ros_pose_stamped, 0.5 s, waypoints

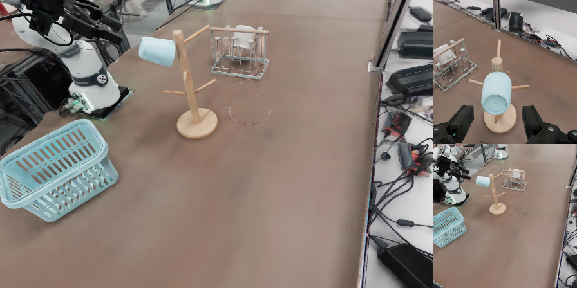R 336 -84 374, 58 47 -67, 64 -77 2, 63. Camera 840 -536 643, -36 56 -75, 90 41 -12
pose: {position: {x: 0.3362, y: -0.0844, z: 0.3740}, orientation: {x: -0.859, y: -0.314, z: -0.384, w: 0.131}}
gripper: {position: 0.0633}

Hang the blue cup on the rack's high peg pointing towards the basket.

pose: {position: {x: 0.3259, y: -0.0829, z: 0.3702}, orientation: {x: -0.862, y: -0.317, z: -0.372, w: 0.135}}
